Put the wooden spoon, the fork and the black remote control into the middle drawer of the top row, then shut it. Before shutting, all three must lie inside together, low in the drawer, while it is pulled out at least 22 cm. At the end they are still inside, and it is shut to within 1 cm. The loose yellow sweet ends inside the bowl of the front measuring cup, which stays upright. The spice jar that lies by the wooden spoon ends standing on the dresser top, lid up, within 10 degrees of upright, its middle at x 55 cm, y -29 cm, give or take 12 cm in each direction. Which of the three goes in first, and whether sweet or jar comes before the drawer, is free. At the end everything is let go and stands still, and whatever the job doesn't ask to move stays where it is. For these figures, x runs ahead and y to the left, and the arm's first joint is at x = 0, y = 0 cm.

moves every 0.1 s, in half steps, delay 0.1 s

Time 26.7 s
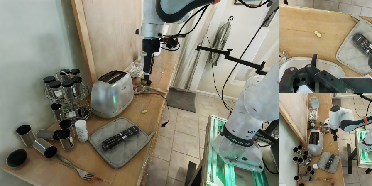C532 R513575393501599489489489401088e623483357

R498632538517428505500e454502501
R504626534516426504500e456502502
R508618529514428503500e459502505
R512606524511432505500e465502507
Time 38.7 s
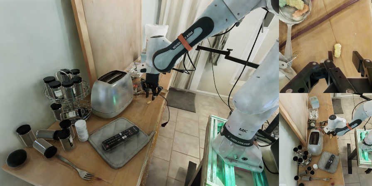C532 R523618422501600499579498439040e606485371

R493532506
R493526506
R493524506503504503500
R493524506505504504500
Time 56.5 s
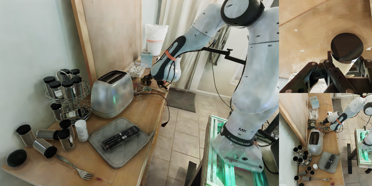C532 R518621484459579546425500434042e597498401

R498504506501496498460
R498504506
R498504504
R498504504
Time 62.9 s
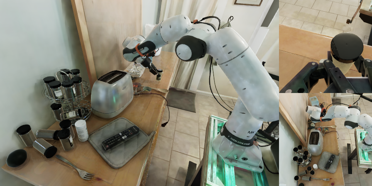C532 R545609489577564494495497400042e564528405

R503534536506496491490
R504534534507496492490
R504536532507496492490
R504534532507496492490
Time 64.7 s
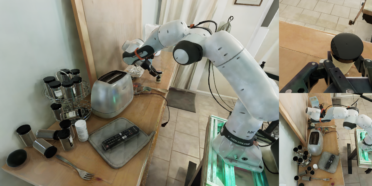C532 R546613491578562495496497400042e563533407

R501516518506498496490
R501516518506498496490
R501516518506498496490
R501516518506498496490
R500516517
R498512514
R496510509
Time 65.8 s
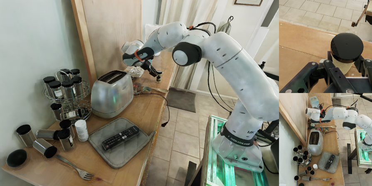C532 R546614493580561497497499400042e562534408

R497510501
R497510501
R497510501
R497510501
R497508501
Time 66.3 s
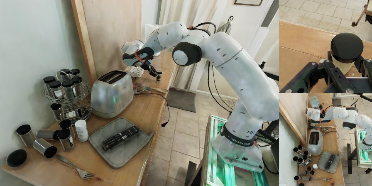C532 R546614493580561497497500400042e562534408

R497508501
R497508501501500503530
R497508501499500502530
R497508501499500502530
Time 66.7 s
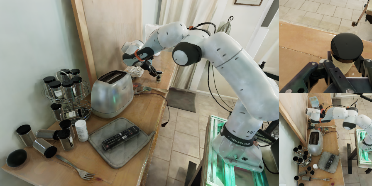C532 R546614493579561497497500400049e562534408

R499506502499500502523
R499500502501500503515
R497496501501500503507
R497494501
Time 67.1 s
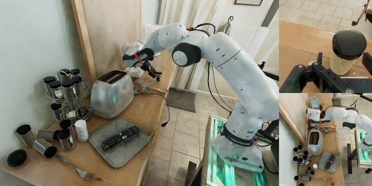C532 R546616494579561497497500400072e562535409

R498494499
R498494499
R498494499
R498494499
R498494499
R498494499
R498494499
R499494497
R501494498
R501496498
R502496496
R502496496
R502496496
R502496496
R502496496
R502496496
R502496496
R502496496
R502496496
R502498496
R502498496
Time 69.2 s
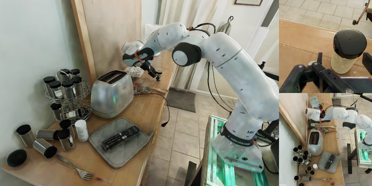C532 R546615494579561498497500400073e562535409

R503500497
R504502495
R504502495
R504502495
R493480497
R482458497
R465418497
R452386496497502501500
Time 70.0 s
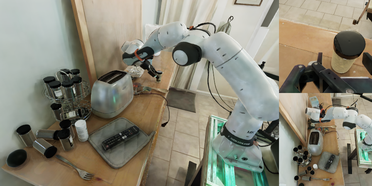C532 R545612494578562498497501400073e563534408

R470388488497502512492
R494406483499504523492
R531440472497506533493
R557464460496508542500
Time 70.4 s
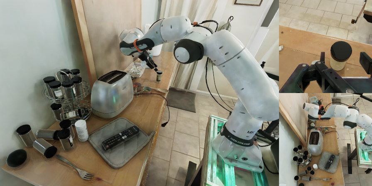C532 R540596494573568499495503400065e566527407

R580488451496510546500
R592502438498512549500
R598512429499512551500
R597516425499512551500
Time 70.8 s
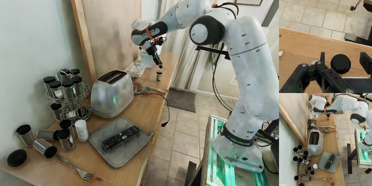C532 R551593493556583496490503401065e580508400

R595518424501512552500
R594518428501512552500
R589520435502512555500
R584522441503510557500
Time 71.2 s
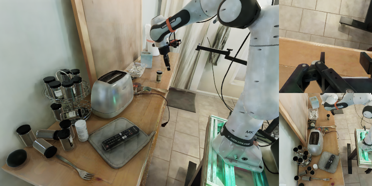C532 R564595486534594494482500402065e598493391

R577528449503508557500
R569532457503506557500
R558538463505506556500
R550542473505506556500
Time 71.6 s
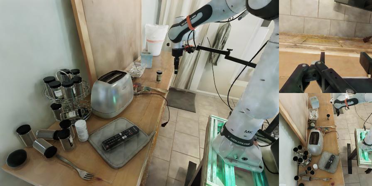C532 R575600481506600494475496403065e613487383

R541550480505506556500
R535554488508506555500
R527562498509506553500
R522568505509506551500
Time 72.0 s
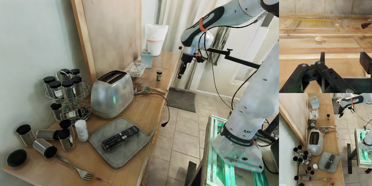C532 R580608477477597497471490405065e620485380

R514574514509506551500
R512582524511506548500
R507592535511506543500
R505600541510506539500
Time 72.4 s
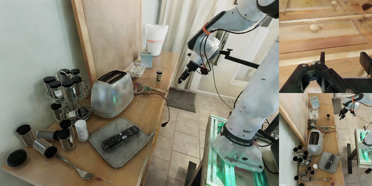C532 R580618476450587502468484407065e618487385

R498602542509502536500
R493598545508500533500
R489594549508498529500
R487594553509498525500
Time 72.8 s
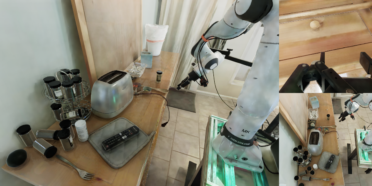C532 R580631477435576507466479408065e611492396

R484596550508496518500
R485594548507496514500
R487574542507494509500
R488566540509494506500
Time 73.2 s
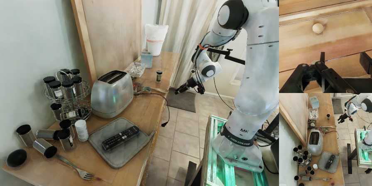C532 R579643480430571508466477409065e606499408

R489556539509494506500
R489548537509494504500
R491544533507494503500
R494536532507494503500
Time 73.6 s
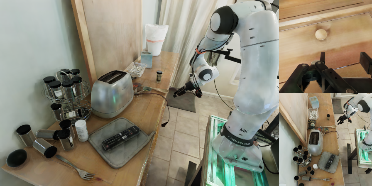C532 R578650481430571508466477409065e603504413

R494530530507494505500
R494528530507494505500
R495528528507494505500
R493530527509494504500
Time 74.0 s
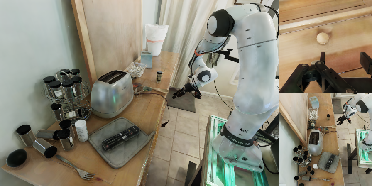C532 R577653482430571508466476409065e602507416

R493530527509494504500
R494526526507494503500
R494520526507494503500
R496516526507494503500
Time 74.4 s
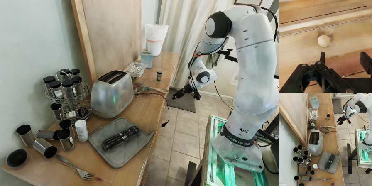C532 R577655482430571508466477409065e601508417

R496512526509494506500
R497510524509496506500
R497510524507496505500
R497510523507494503500
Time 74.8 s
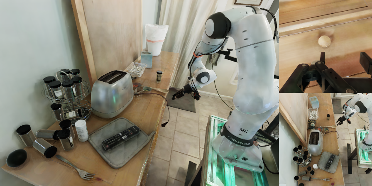C532 R577655482430571508466477409065e601509418

R495510522507494503500
R495510522507494503500
R495510522507494503500
R495510522507494503500
R495510522507494503500
R497510518507496505500
R499508513
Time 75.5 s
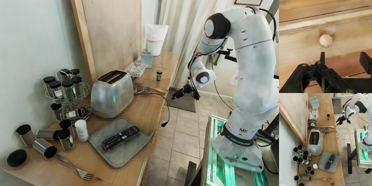C532 R576656484429570508468478408065e601510418

R501506507
R500502504
hold
R497498501
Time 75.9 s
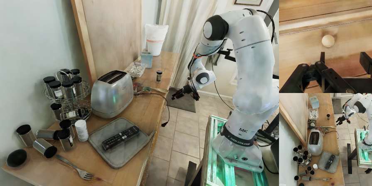C532 R577657485428569509469479407065e601511420

hold
hold
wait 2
R488516508
R474534517
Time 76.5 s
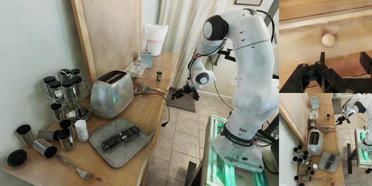C532 R576657485428569509469479407065e601512421

R462552525498498499500
R456566530
R455572531
R458572530
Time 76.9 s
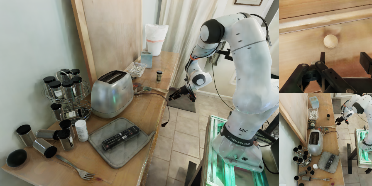C532 R571662488427568508470479407065e599516423

R471556525
R474548522
R479540520500500494500
R480534518502500494500
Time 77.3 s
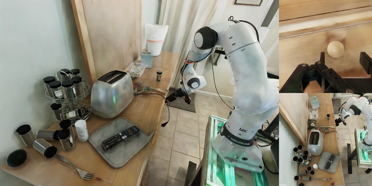C532 R564670490426567507471478407065e595524428

R484528513500500494500
R487526510500502494500
R492524510501502492500
R493524508501502492500
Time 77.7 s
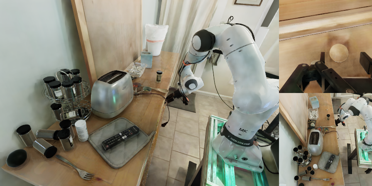C532 R561673491426567507471478407065e594527429

R495520507500500494500
R495520507500500494500
R493520506500500494500
R493520506500502494500
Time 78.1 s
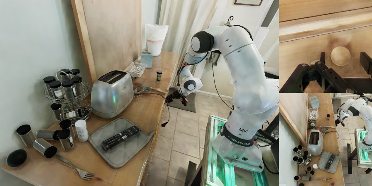C532 R560675492426567507471478407065e594528430

R496516505500502494500
R500512504501502492500
R505510504501500492500
R505508504503500493500
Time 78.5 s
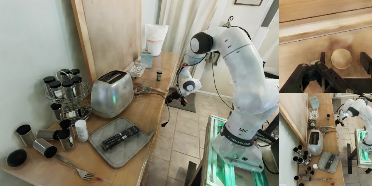C532 R559676492426567507471477407065e593530430

R505506504503500493460
R505506504500500494460
R506506502500500494460
R506506502500500494460
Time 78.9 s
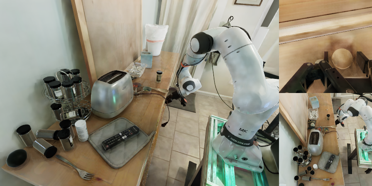C532 R559676492426567507471478407049e593530430

R506508502500500494460
R504506502500500494464
R504506502500500494464
R504506502500500494464
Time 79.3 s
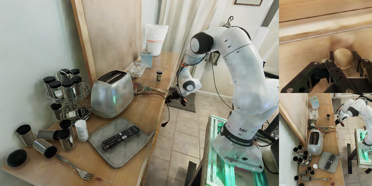C532 R559676492426567507471478407036e593530430

R504506502500500494490
R504506502500500494490
R504506502500500494490
R504506502500500494490
R504506502500500494490
R504506502500500494490
R504506502500500494490
R504506502500500494490
R504506502500500494490
R504506502500500494490
R504506502500500494490
R504506502500500494490
R504506502500500494490
R504506502500500494490
R504506502500500494490
R504506502500500494490
R504506502500500494490
R524506495500500494490
R541506489500500494490
R571506479500500494490
R598506471500500494490
R623506462500500494490
R641506456500500494490
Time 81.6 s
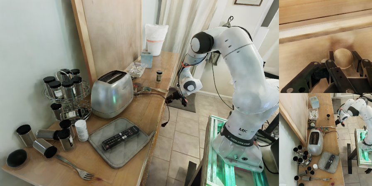C532 R563676491426567508470478407037e596529431

R648506454500500494490
R648504454499500493490
R643504456499500493490
R638504457499500493490
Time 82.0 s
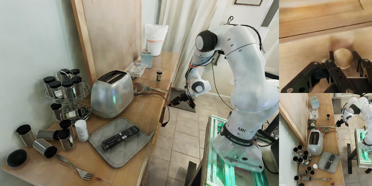C532 R579676486426567508470478407037e602527432

R635504460499500493490
R632504461499500493490
R631504460499500493490
R628504461499500493490
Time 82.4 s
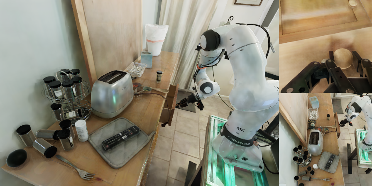C532 R593676481426567508470478407036e609526433

R620504464499500493490
R603504470499500493490
R590504474499500493490
R578504478499500493490
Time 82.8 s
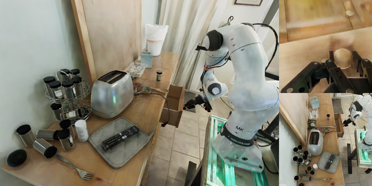C532 R605676477426567508470478407037e614526434

R570504481499500493490
R565504483500500494490
R560504485
R553504487
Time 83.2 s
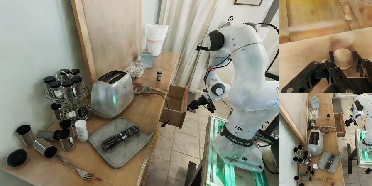C532 R610676475427568508470479407037e616526434

R550504488
R550504488
R550504488
R553504487
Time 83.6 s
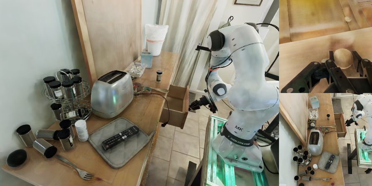C532 R612676475427568508470479407037e618526434

R550504488
R546504488
R541504491
R535504493
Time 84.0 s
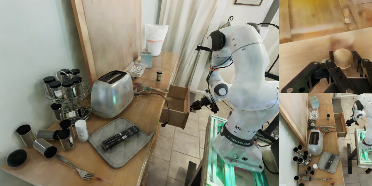C532 R614676474427568508470479407037e618526434

R533504492
R533504494
R533504494
R533504494
R533504494
R533504494
R533504494
R533504494
R533504494
R533504494
R533504494500498496528
R533504494500498496528
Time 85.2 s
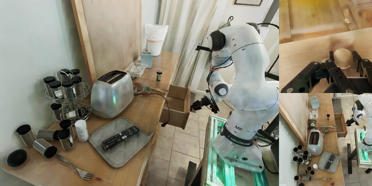C532 R614676474427568508470479407036e619526434

R533504494500498496528
R526500493499498497521
R516498492498498499513
R507496492
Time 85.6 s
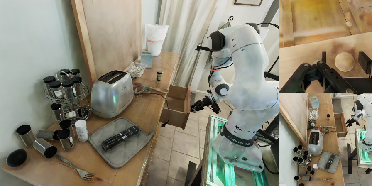C532 R618677474429570509469480407062e619526434

R501496492
R501494492
R501494492
R500494494
R500494494
R500494494
R500494494
R500494494
R500494496
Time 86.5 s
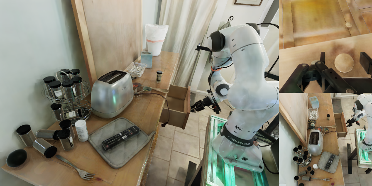C532 R619677474429570508469480407064e619526434

R499494497
R496494498
R496494498
R496494500
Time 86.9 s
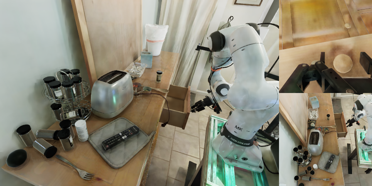C532 R619677473429570508470480407064e619526434

R496494500
R496494500
R496494500
R496494500
R497496501
R500496500
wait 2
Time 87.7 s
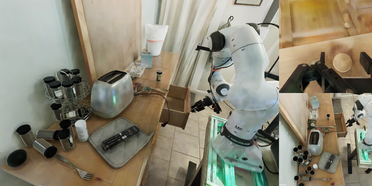C532 R619677473429570508470480407064e619526434

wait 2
R504472500
R513448499
R509402493498500495500
R499364487496502488500
R477334478495502481500
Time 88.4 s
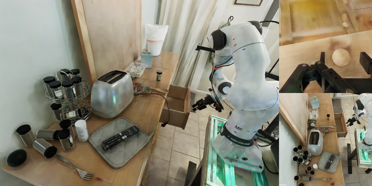C532 R622670473429571505471478407064e619519429

R458322470495502474500
R456364471497502480500
R441370465498502478500
R435376459497502475500
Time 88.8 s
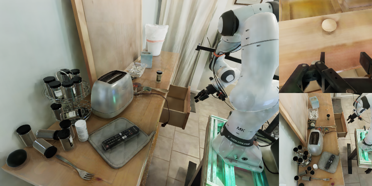C532 R617648472437578502470479407064e617502413

R423372456496500473500
R404360459499500471500
R390356462500502472500
R418392469503504482500
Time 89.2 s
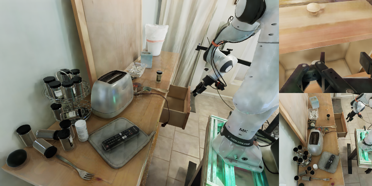C532 R609634468449586496470478407064e619490395

R415394470504504484500
R417410471503504482500
R407416473501504477500
R396426480503502477487
